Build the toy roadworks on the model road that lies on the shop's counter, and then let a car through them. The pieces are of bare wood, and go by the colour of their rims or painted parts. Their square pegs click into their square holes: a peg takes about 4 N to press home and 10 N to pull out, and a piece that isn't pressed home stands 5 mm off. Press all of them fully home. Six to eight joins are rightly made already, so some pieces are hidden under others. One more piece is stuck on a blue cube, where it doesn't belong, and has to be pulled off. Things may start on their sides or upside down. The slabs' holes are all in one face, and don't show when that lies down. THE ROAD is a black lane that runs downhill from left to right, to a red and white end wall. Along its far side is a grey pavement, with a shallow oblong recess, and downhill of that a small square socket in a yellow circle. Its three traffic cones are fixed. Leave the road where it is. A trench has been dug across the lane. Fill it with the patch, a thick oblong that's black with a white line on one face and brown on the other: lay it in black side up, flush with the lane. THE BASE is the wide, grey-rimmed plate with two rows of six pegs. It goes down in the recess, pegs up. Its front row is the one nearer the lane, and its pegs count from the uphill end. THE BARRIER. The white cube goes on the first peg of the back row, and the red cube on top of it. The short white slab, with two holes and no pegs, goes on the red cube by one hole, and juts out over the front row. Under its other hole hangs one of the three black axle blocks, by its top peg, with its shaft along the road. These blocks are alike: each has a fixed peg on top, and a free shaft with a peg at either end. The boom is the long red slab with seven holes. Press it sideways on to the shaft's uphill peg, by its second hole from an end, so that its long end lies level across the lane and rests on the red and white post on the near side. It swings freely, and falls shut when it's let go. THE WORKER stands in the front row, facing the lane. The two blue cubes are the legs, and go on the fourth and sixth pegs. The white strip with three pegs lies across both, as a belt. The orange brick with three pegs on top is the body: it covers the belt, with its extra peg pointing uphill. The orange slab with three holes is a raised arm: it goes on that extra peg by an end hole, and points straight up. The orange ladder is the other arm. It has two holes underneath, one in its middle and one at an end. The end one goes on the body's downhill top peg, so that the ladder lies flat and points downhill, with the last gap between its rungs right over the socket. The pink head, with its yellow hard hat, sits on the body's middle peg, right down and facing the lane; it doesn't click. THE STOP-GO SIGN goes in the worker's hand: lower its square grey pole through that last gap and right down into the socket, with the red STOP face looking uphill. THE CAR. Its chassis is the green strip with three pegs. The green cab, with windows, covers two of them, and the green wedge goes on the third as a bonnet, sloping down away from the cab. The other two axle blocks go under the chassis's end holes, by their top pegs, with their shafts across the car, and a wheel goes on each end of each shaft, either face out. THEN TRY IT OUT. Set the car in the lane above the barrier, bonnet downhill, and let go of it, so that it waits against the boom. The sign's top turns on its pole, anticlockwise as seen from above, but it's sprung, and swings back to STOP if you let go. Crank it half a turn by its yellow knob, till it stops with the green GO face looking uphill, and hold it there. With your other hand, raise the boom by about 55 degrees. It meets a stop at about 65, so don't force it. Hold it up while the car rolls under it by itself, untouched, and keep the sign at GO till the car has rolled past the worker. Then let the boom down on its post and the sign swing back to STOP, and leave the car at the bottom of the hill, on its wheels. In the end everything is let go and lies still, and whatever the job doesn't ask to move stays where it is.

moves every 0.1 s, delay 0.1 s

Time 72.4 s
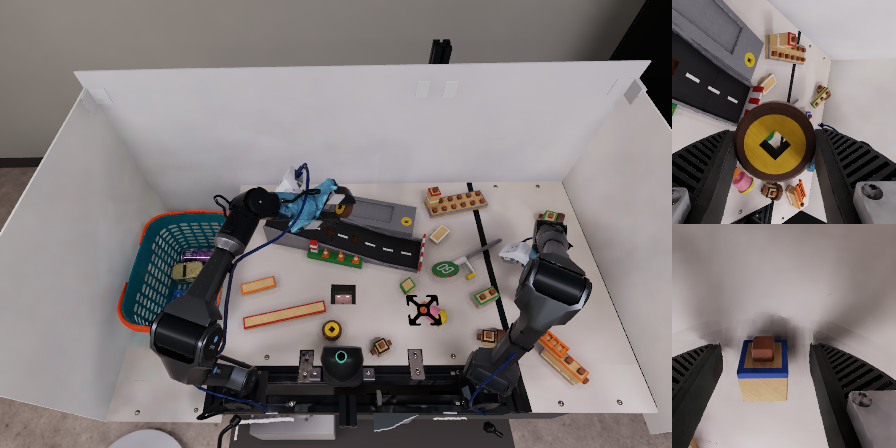C557 R631752353518596481572500569061 L502684379570558541557420516051

hold
hold
R500500500500500500460
R500500500500500500460
R500500500500500499460
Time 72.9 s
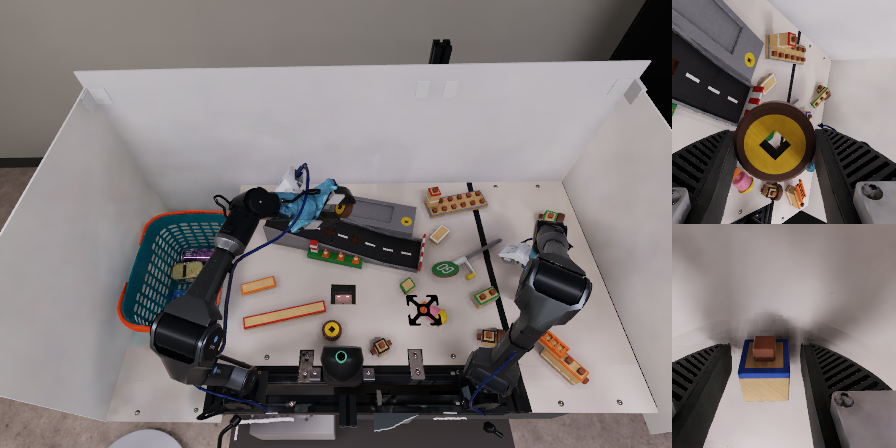C557 R631752352518596481572500569039 L502684379570558541557420516051

R500500500500501500470
R500500500500500500470
R500500500500500500470
R499500501
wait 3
R501490501501500499490
R502480502
R509469511508500495490
